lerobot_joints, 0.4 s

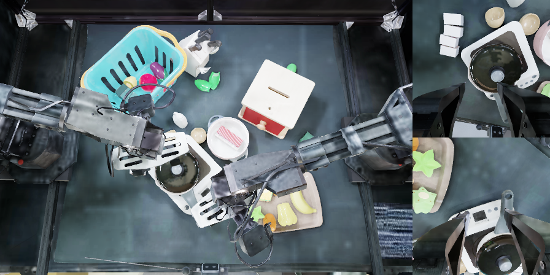R joints 16 19 -6 10 68 -106, -170 -20 126, -20 7 -98, -48 86 16, 41. L joints -10 1 16 0 72 -115, -69 120 153, 0 -1 -100, 25 -97 1, 44. Camera -187 16 799, 27 -1 -96, 0 -100 1
{"right_j1.pos": 16.5, "right_j2.pos": 19.3, "right_j3.pos": -5.5, "right_j4.pos": 10.0, "right_j5.pos": 67.7, "right_j6.pos": -105.7, "right_grip.pos": 66, "left_j1.pos": -9.9, "left_j2.pos": 0.8, "left_j3.pos": 16.0, "left_j4.pos": 0.1, "left_j5.pos": 72.3, "left_j6.pos": -115.4, "left_grip.pos": 70}

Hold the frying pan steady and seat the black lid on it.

{"right_j1.pos": 16.3, "right_j2.pos": 10.2, "right_j3.pos": 3.7, "right_j4.pos": 10.1, "right_j5.pos": 67.0, "right_j6.pos": -105.6, "right_grip.pos": 68, "left_j1.pos": -8.1, "left_j2.pos": -9.8, "left_j3.pos": 24.4, "left_j4.pos": 0.2, "left_j5.pos": 74.9, "left_j6.pos": -113.7, "left_grip.pos": 72}
